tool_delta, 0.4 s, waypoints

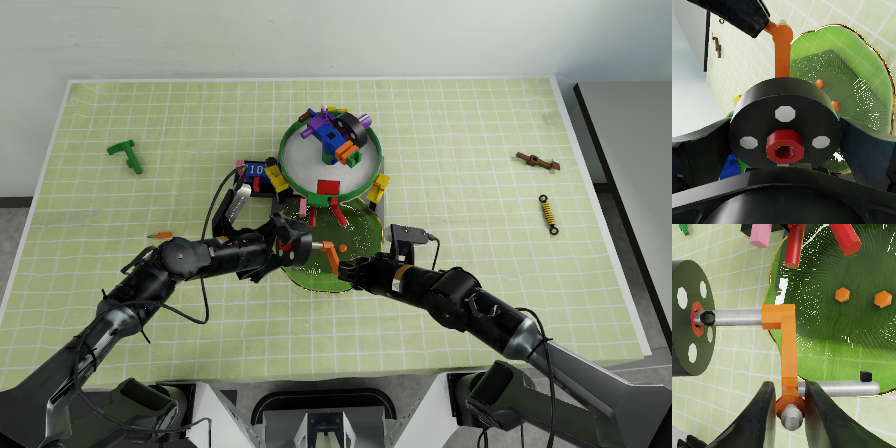R 44 679 218, -58 71 40, 80 58 14, 15. L -60 666 257, 68 62 38, -51 78 -37, 84. Camera 868, 3 91 41, 100 -3 0

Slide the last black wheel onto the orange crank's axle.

R499500500499499499485 L505500511500500500459
